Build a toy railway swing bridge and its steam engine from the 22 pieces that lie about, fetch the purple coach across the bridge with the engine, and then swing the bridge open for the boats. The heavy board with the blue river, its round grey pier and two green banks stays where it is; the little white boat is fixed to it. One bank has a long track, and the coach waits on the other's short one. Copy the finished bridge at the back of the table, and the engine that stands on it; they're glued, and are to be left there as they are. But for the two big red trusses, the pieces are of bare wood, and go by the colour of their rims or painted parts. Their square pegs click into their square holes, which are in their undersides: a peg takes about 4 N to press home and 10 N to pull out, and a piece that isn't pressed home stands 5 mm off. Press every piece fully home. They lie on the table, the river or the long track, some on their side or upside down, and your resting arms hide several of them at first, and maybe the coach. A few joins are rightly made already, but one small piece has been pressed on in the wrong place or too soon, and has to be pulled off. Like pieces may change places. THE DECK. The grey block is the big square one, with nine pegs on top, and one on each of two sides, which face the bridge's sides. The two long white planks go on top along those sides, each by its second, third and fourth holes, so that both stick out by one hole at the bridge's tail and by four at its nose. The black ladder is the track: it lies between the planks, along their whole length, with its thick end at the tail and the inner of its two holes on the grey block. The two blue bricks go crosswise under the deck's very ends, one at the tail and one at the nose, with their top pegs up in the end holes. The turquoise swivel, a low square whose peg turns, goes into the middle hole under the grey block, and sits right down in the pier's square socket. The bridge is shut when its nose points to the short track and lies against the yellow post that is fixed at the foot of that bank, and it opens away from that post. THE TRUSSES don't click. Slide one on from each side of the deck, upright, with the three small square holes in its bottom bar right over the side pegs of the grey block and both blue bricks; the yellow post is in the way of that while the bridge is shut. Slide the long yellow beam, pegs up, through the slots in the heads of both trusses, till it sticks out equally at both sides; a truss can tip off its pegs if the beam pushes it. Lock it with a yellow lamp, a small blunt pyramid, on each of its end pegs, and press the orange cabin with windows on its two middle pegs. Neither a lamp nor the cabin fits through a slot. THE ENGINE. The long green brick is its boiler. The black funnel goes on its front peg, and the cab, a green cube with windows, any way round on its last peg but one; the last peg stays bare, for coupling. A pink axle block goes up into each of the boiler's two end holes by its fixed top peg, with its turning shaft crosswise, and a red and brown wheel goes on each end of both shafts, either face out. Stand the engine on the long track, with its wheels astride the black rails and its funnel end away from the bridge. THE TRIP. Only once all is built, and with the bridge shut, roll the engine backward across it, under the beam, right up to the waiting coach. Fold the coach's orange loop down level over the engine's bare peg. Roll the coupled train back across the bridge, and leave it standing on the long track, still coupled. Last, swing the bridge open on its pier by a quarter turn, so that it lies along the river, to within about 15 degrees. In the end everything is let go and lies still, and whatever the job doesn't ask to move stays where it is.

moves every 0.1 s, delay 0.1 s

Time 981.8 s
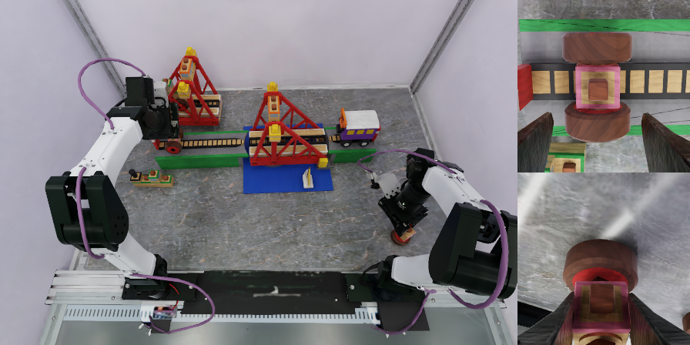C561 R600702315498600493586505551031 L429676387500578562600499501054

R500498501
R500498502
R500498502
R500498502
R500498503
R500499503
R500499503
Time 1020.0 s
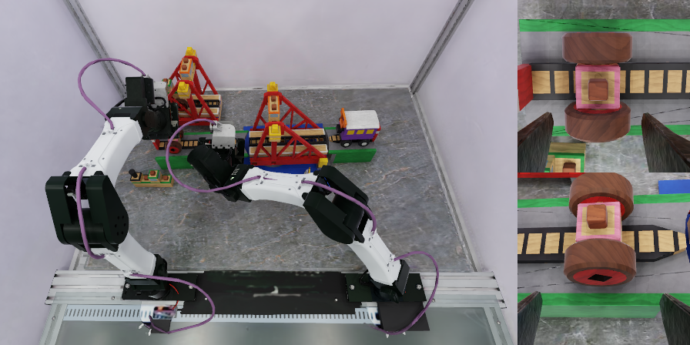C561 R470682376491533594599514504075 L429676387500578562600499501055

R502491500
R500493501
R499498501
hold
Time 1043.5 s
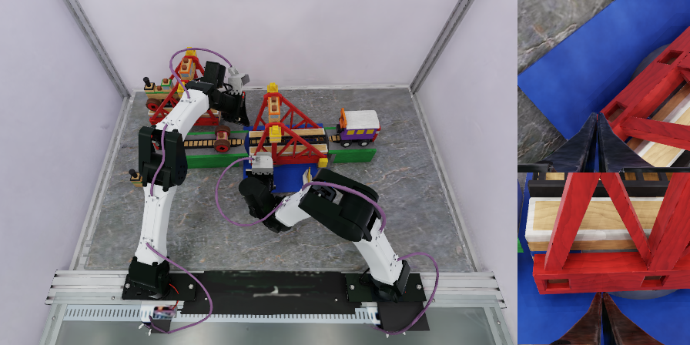C561 R500700371504515599600498497000 L490695412564571530574455450000

R494494496500498502500
R498497500
hold
R500504500
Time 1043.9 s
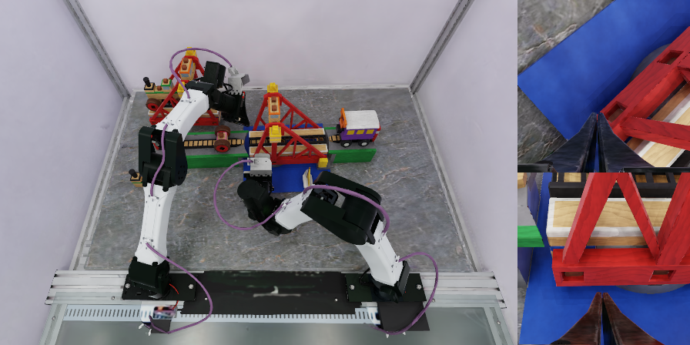C561 R499697369501514599600500499000 L490695412564571530574455450000

R500504500
R500504500
R500504500
R500504500
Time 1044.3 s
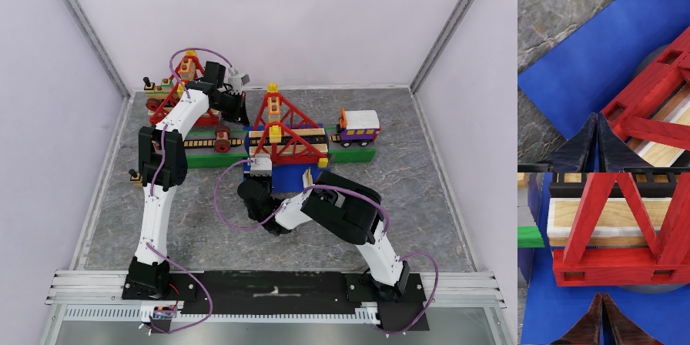C561 R499697369501514599600501499000 L490695412564571530574455450000

R500503500
R500502501
R500502501
hold
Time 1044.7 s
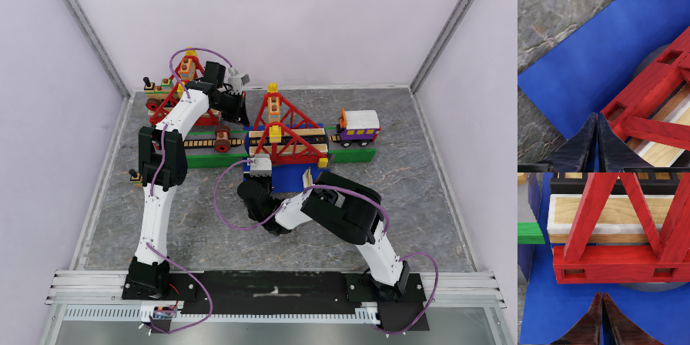C561 R499698369501515599600500499000 L490695412564571530574455450000

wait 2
L491491495
L482481491
L475472486
L469463483
L465457483
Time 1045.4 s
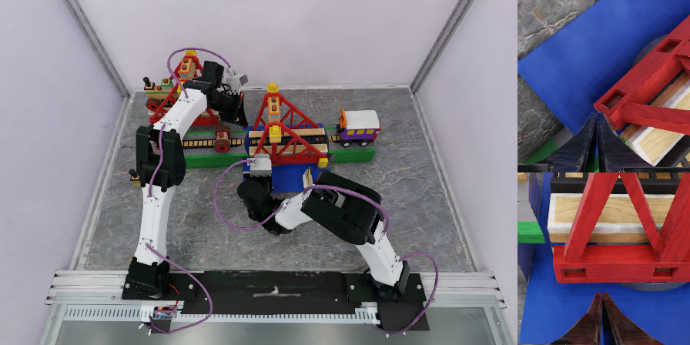C561 R499698369501515599600500499000 L488693410563572529574455451000

L466457482
L472461478
L477465474498502500500
L482466471497502501500
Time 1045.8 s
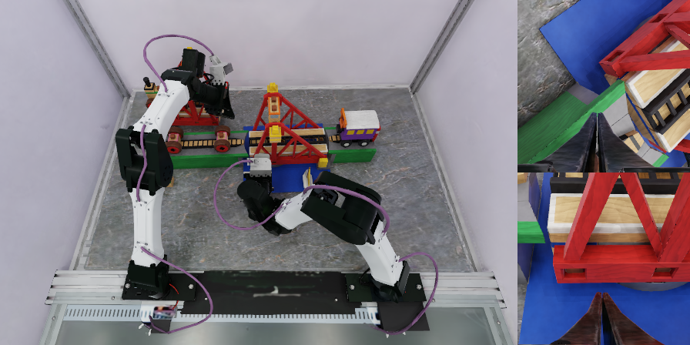C561 R499698369501515599600500499000 L478680408562571533575456451000

L484463470
L485458471499501501500
L484454474500500501500
L482450475502499501500
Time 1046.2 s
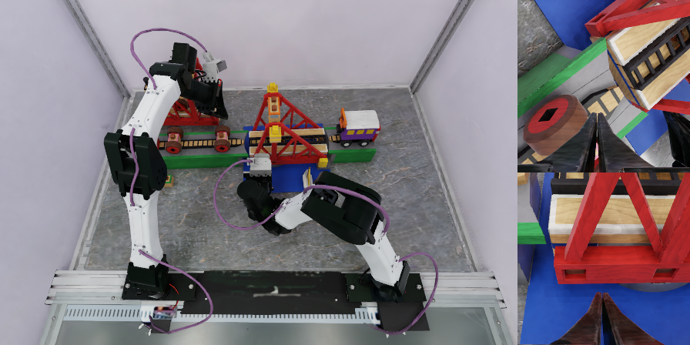C561 R498698369501515599600500499000 L474671401561573530576456453000

L481450475502498502500
L474458470501496504514
L468466467500495507509
L464474466499493509508
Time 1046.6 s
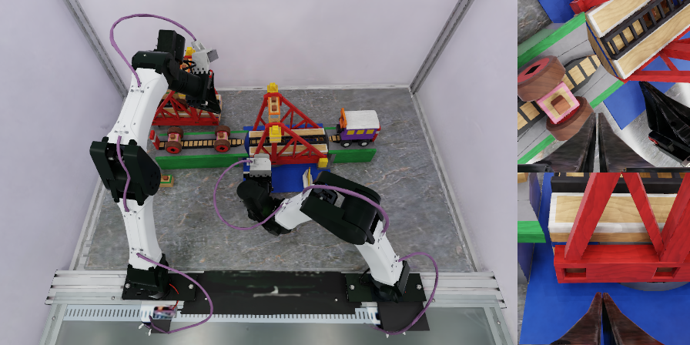C561 R498698369501515599600500499000 L470657395560573533577457453005

L459490465498492510515
L457505464496491512516
L455515465495490513512
L454521470496490513519
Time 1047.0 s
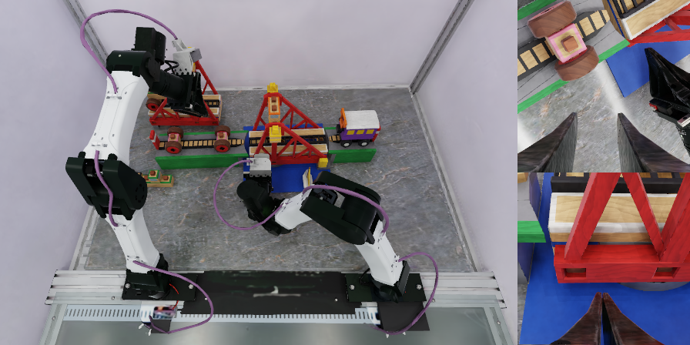C561 R498698369501515599600500499000 L460651384552577536584463460024

L455524474497490513519
L455526477499490514514
L467519488501493511500
L468520491502494511513
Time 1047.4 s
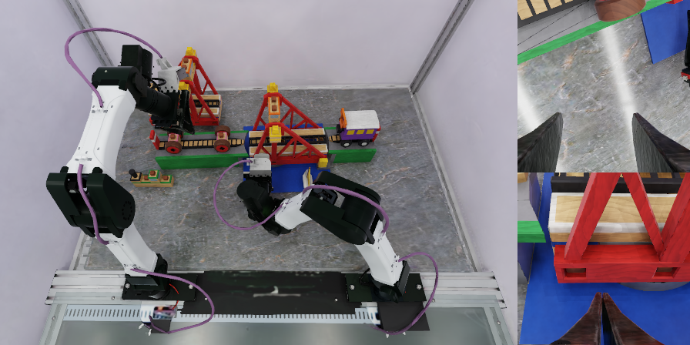C561 R498698369501515599600500499000 L449657374540585536591470471042

L467523492502494511513
L461531486500492512509
L468523490500494509500
L468523492501494510500
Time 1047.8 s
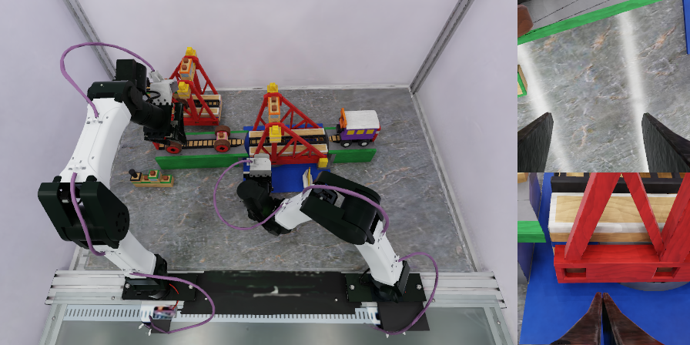C561 R498698369501515599600500499000 L441664369530588536595477478055

L467525493501494510500
L463533487499493511500
L469525490500495509500
L469525492500495510500
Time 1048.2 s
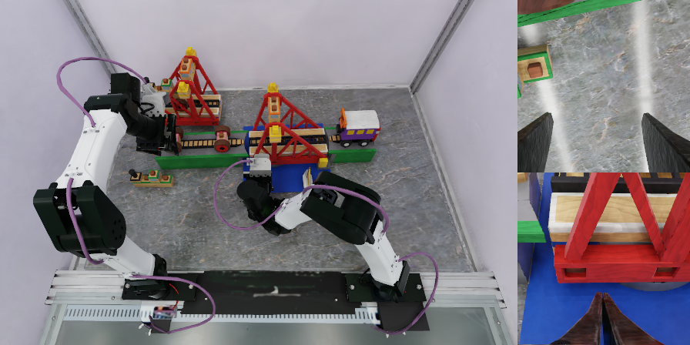C561 R498698369501515599600500499000 L433671365522591536597483485055

L468527492500495510500
L465532489499495511500
L469527490499495509500
L473523493500496508500
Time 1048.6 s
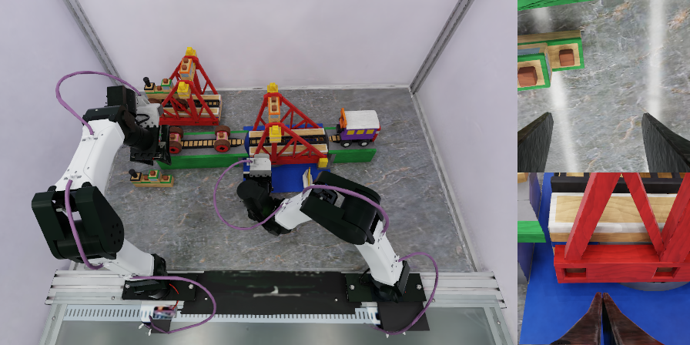C561 R498698369501515599600500499000 L425678362514593534599489490055

L477520496501497508500
L478520495501498507500
L480519494500498507500
L482517495500498506500
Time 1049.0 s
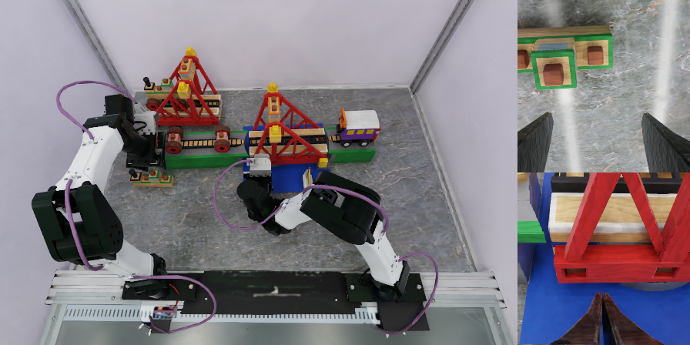C561 R498698369501515599600500499000 L421683361508594534600493494055

L484514496500499505500
L485513495500499505500
L485513495499499505500
L486514493499499504500
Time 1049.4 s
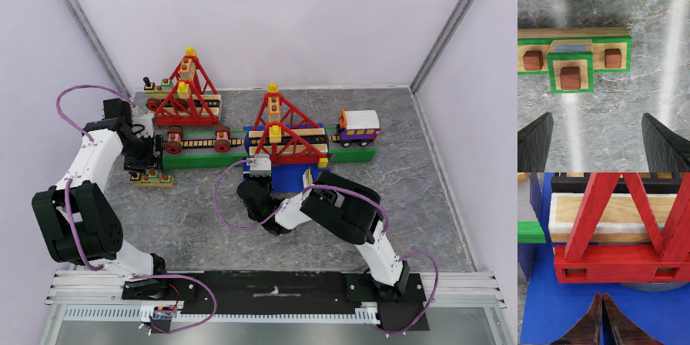C561 R498698369501515599600500499000 L418686361505594534600496495055

L487514493499499504500
L489513494498499504500
L491511494498499503500
L492508496499500503500
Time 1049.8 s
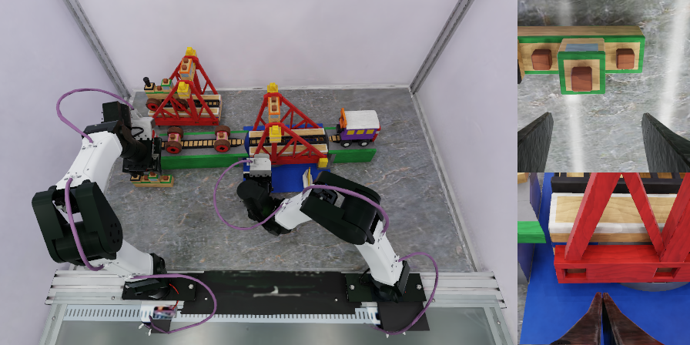C561 R498698369501515599600500499000 L416687360504594534600497496055

L493508495
L493508495
L493509495
L494507495
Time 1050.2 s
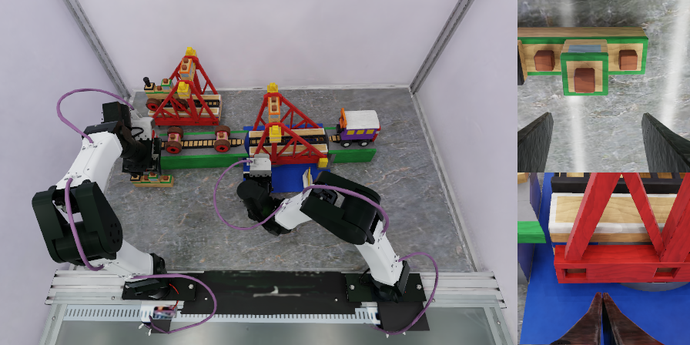C561 R498698369501515599600500499000 L415688360503594534600498496055

L496504497
L498501499
hold
hold
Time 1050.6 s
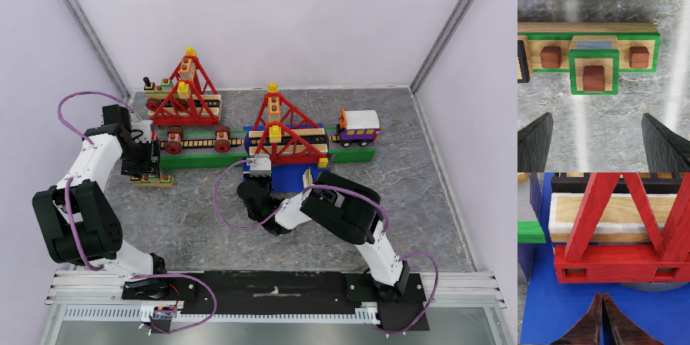C561 R498698369501515599600500499000 L414690359501594533600500496055

hold
hold
L500508501
L500514503
L500518504
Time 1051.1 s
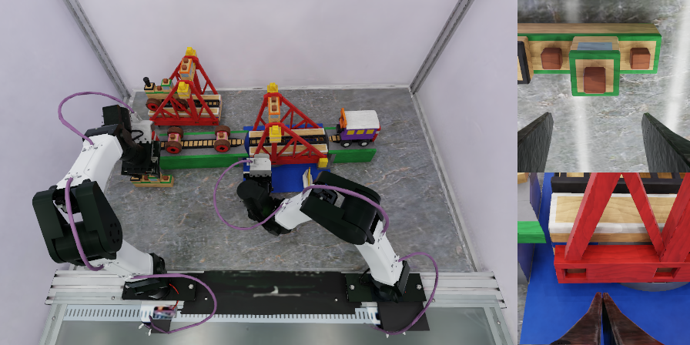C561 R498698369501515599600500499000 L414690359501594533600500496055

L500515506
L500515507
L501516506
L502518504
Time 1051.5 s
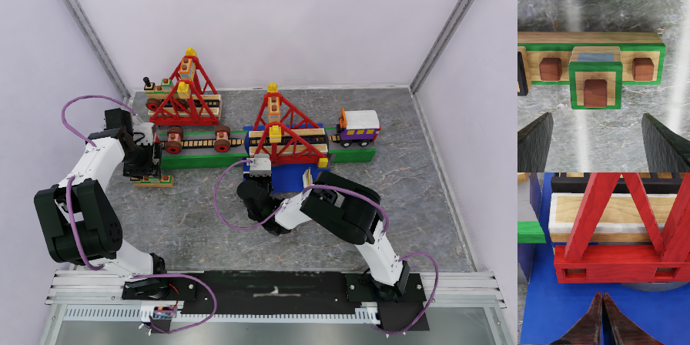C561 R498698369501515599600500499000 L414693360501594535600501496055

L502517503
L502517503
L503517504
L503516503
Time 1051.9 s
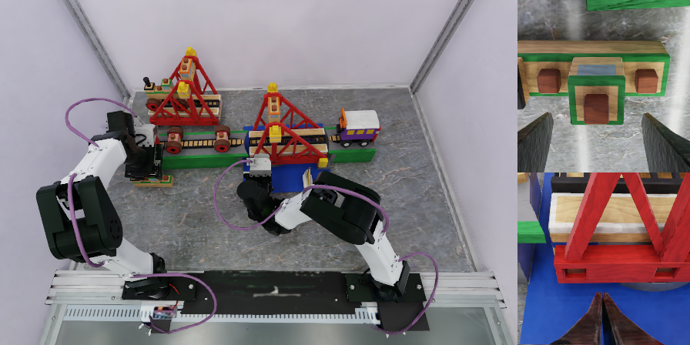C561 R498698369501515599600500499000 L414696360501594535600501496055

L503513502
L503510502
L503508501
L503508501
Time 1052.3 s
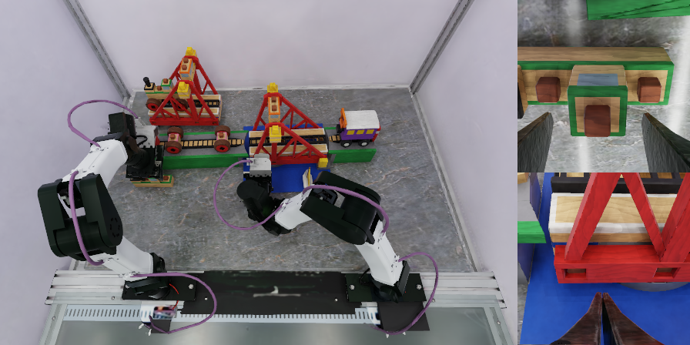C561 R498698369501515599600500499000 L413697361501593535600501496055

L504508500
L503507500
L503504500
hold
